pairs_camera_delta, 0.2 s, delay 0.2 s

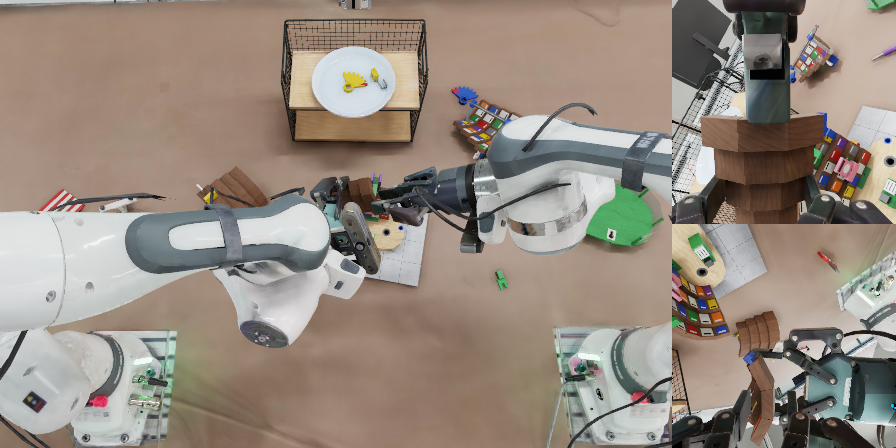R 80 -41 829, -84 11 52, -35 63 -69, 32. L 26 -52 884, 36 -59 72, 39 80 46, 62. Camera 1065, -3 -32 -95

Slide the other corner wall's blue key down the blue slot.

R: position x=-14 y=-5 z=+8 rotation rx=+0.5 ry=+1.0 rz=+0.4 grip=+1 | L: position x=+0 y=+0 z=+0 grip=-40
